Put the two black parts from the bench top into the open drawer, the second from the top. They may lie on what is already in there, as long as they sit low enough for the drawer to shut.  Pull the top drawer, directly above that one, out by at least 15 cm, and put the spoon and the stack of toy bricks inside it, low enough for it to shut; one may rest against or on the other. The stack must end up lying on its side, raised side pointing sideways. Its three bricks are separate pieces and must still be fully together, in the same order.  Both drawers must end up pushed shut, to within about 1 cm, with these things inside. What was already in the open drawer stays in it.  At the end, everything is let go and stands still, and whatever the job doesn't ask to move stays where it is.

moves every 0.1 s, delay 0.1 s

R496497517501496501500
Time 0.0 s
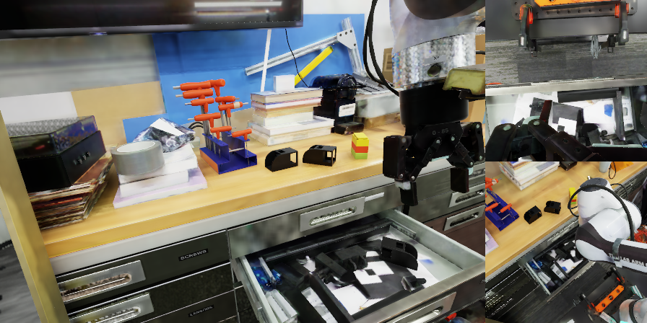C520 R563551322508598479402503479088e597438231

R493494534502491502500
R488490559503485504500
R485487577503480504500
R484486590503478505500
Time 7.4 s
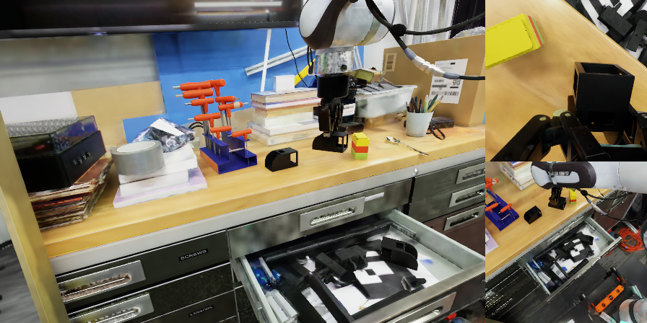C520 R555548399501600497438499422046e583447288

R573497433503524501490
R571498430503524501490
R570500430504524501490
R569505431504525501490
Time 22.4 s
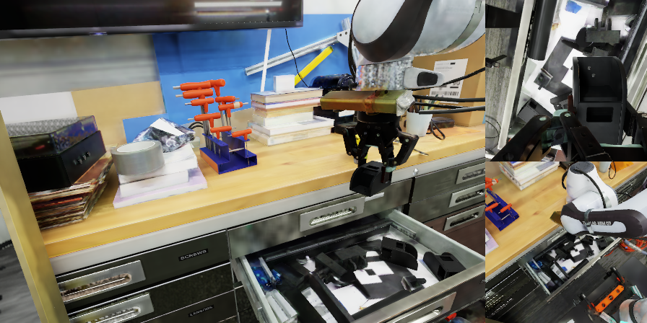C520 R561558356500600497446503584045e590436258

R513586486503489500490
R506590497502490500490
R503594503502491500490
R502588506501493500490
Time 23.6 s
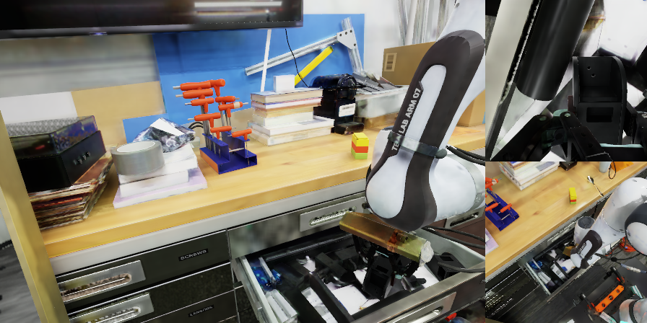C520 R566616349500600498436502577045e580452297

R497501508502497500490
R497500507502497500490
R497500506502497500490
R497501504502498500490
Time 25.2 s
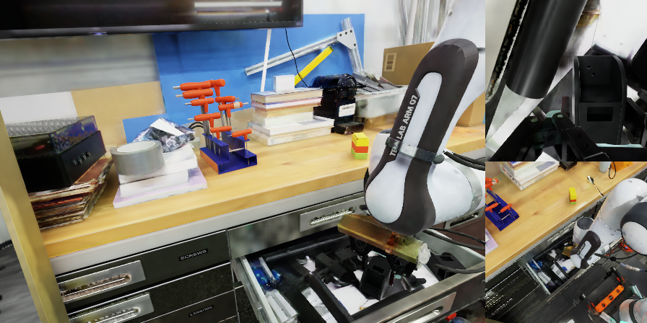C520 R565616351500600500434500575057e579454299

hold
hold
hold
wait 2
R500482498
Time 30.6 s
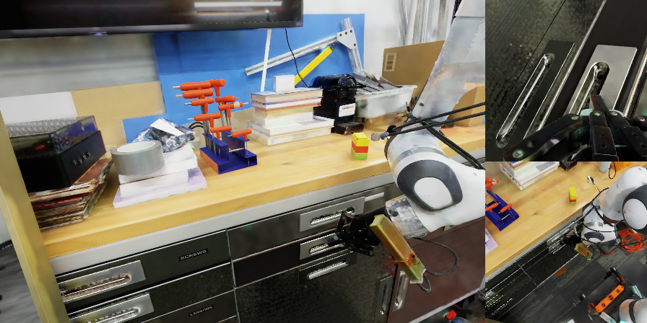C520 R545611376431562538446422531000e591462310

R515482480499502504513
R518468477498502506540
R518454474497501508540
R515455476496500507540
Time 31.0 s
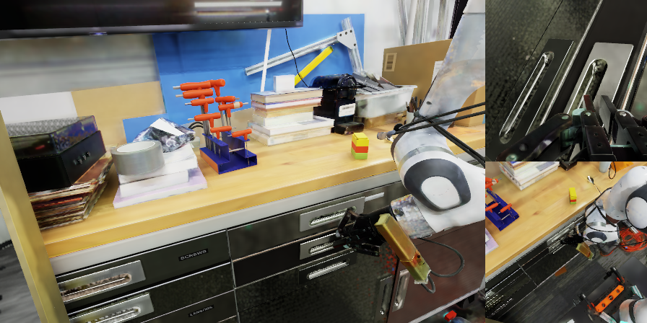C520 R548608375431561539449420532018e593461308

R510461478495500507535
R504476481495500505527
R500488482495499504517
R497497486496499503507
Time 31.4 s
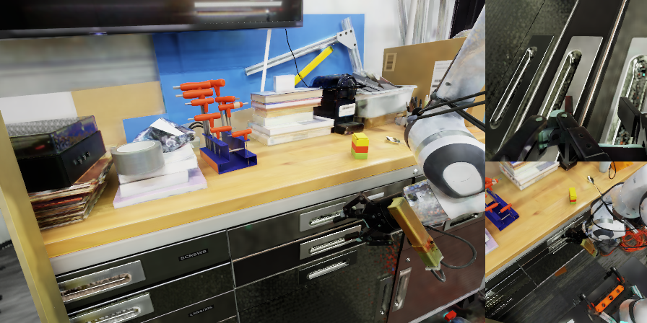C520 R551599375429558540453418533055e595455302

R495500489496498502500
R493502493496498502500
R491503497496499502500
R490505498496499502500
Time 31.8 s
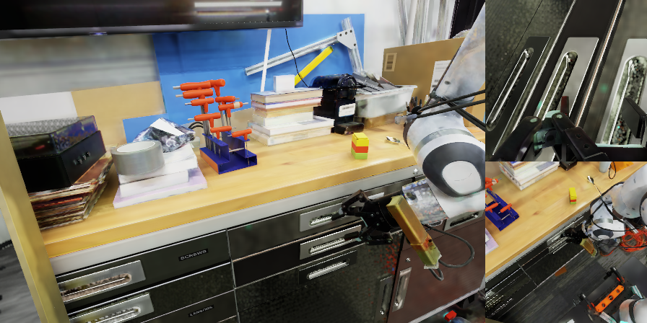C520 R550598375428557540453418533058e594455302

R490507499496499501500
R491507501496499501500
R492506502496500501500
R493506501496500501500
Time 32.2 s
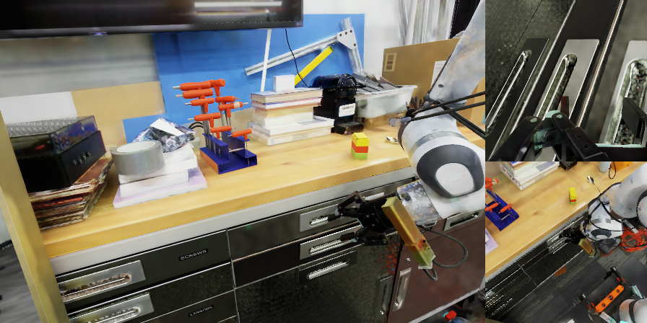C520 R548600376427557539453418532058e594456304

R495506500496500501500
R496507499496500501500
R497507498496501501500
R498506497496501501500
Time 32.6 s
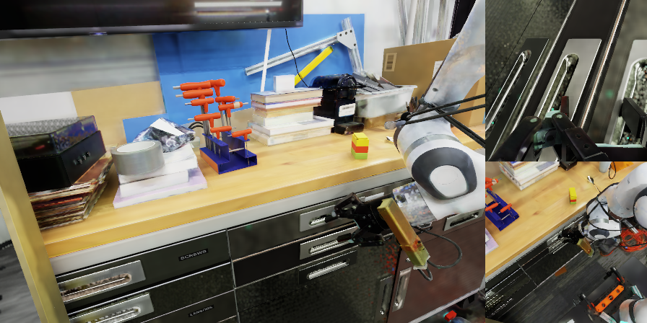C520 R547602377427557538453418533058e594458305

R498504497497501501500
R499503497497501501500
R499503497497500501500
R499503497497500501500
R499503497497500501500
R499503497497500501500
R499503497497500501500
R499503497497500501500
R499503497497500501500
R499503497497500501500
R499503497497500501500
R499503497497500501500
R500507494497500501500
R501511491497500501500
R504512482497500501500
R507511473497500501500
R511511460
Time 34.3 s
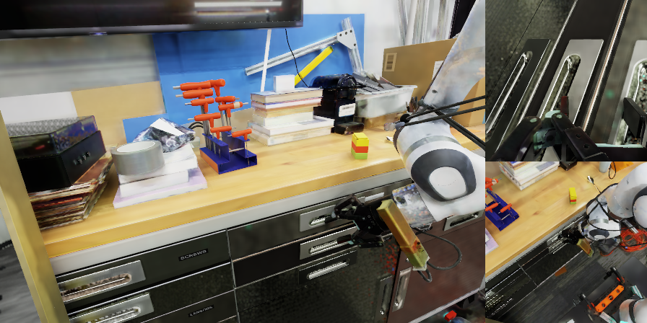C520 R546602377427557538454418533058e594458306

R516511448
R521511433497499499500
R526511420496499498500
R529511412496499497500
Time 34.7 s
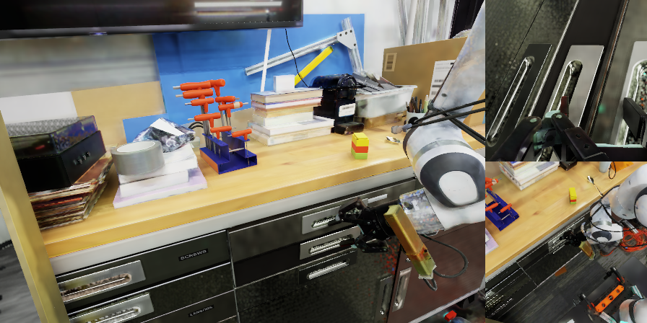C520 R548602372426554540456416533058e595458305

R530511407495498497500
R531511407495498497500
R530511408495498497500
R530511409495498497500
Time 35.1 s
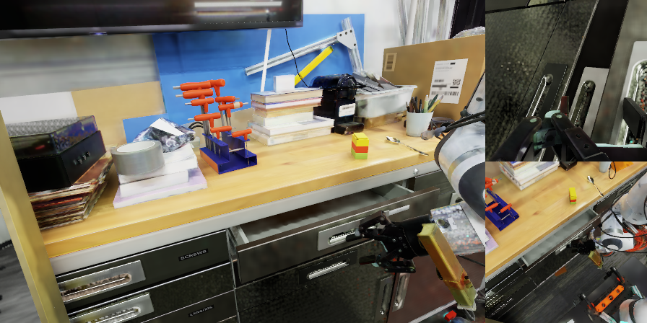C520 R553602356426554540457416532058e597454300

R530511409495498497500
R528510416495498496500
R525510422495498496500
R524505436495498496500
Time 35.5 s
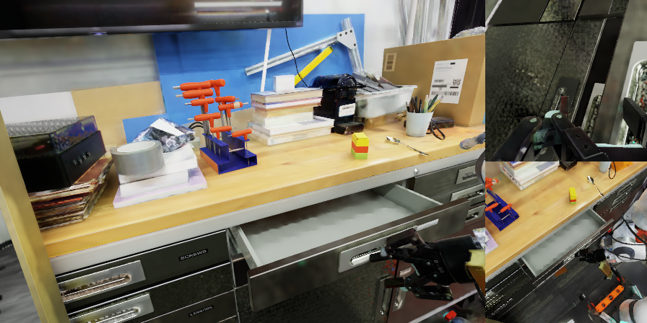C520 R558602340426553540457416532058e600451296

R522499448495498497500
R523491461495499497500
R523483472496499498500
R526475482496500498500
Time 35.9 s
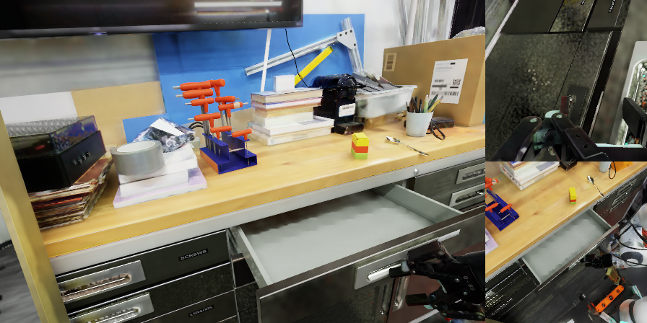C520 R563602331426555538454417532058e601449292

R525469488496500500500
R517473489496501500500
R509480486497501501500
R501487483496501501500
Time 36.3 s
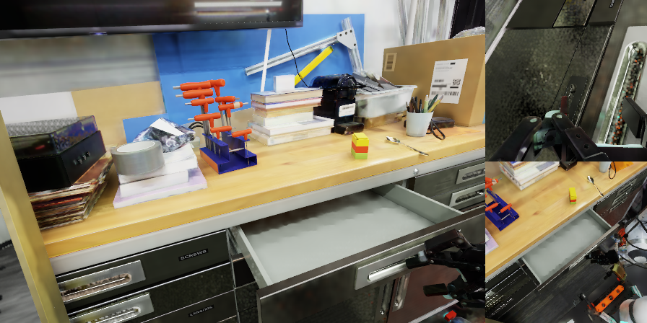C520 R570597332427557538453418532058e602445285

R498490483496500502500
R498492483496500502500
R498493483496500502500
R499494486497500501500
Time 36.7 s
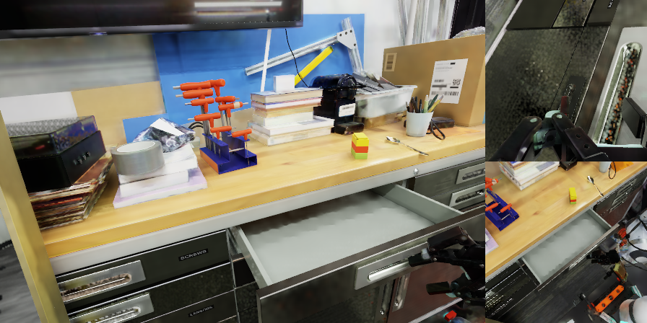C520 R570596330427557538453418533058e601443282

R500495490
R501497495
R501499498
hold
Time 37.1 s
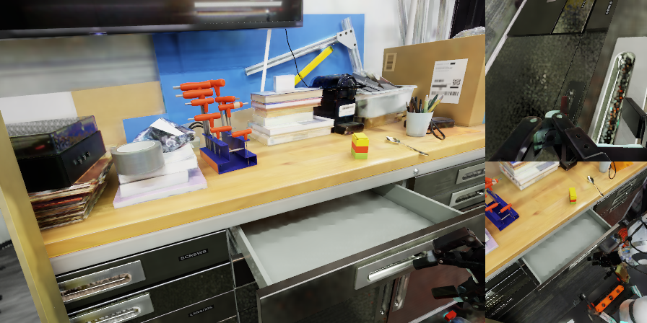C520 R570594327427557537454419535058e601442279

R501502501
R501503501
R500502501
R500502501
R500502501
R500502501
R500502501
R500502501
R504491503498495499500
R509481504495490497500
R516465508493483495500
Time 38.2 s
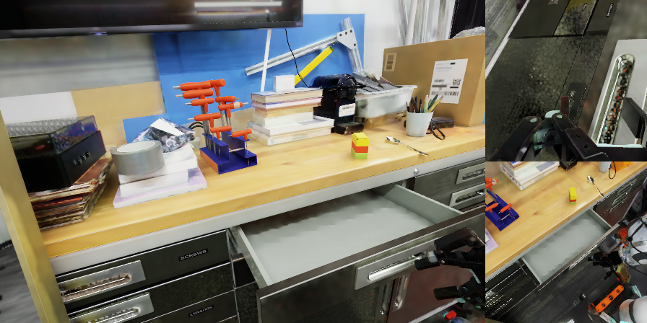C520 R570593326426558533452419535058e600441277

R521451512492480493500
R524437518494476491500
R525428521495473490500
R521423530505471492509
